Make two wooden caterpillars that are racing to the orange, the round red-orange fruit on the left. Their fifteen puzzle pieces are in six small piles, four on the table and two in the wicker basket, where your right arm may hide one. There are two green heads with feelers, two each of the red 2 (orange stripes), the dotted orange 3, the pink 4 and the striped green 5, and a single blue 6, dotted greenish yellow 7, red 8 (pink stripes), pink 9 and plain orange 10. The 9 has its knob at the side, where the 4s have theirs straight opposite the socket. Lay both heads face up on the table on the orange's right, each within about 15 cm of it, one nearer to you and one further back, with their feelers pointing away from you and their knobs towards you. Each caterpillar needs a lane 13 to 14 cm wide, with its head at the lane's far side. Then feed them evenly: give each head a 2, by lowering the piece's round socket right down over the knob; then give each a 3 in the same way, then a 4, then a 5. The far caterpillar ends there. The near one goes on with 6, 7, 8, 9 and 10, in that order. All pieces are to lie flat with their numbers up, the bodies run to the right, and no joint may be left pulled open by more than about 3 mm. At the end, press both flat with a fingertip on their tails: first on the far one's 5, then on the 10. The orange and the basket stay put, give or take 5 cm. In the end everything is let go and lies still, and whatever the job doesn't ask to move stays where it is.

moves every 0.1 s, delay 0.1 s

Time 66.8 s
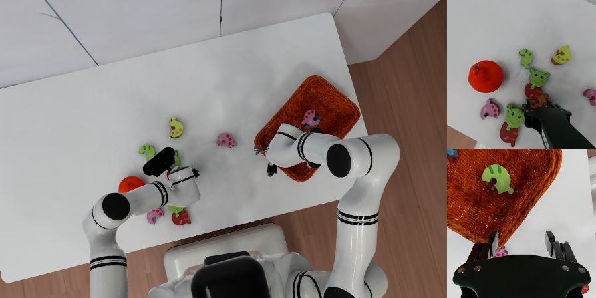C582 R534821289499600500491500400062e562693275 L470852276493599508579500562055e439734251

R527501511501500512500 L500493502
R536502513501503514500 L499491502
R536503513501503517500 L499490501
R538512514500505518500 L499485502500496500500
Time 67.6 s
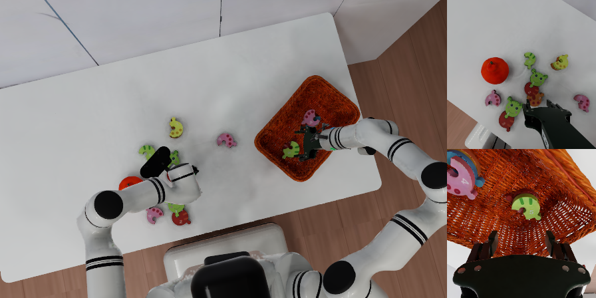C582 R553830300456590505494503400062e603715261 L472842275494600507559498581055e437728252

R500523493497503504500 L507489497499466496508
R496510497 L508491497500465497506
R498504499 L508492497499465498500
R498501499 L510492496498465497500
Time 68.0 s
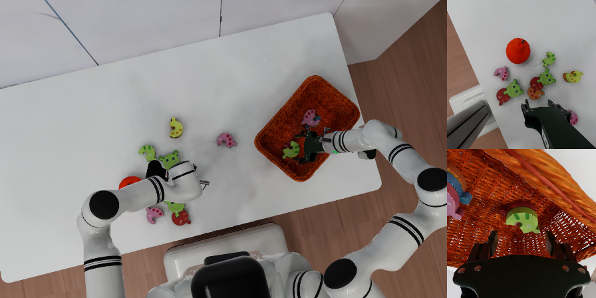C582 R553836298453588504492500400062e604724259 L475838274497600504509497600063e437727252

L510493496498465497500
L510495495498469498500
L511496496499473499500
L510501496499483499500
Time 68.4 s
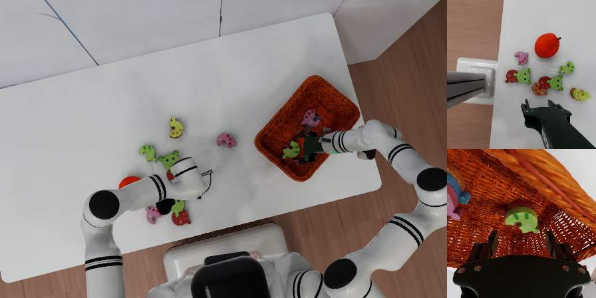C582 R553836298453588504492500400062e604724259 L480836273500600501460499592063e438727253

L507505497499492500500
L503504497499496500500
L502501498
hold
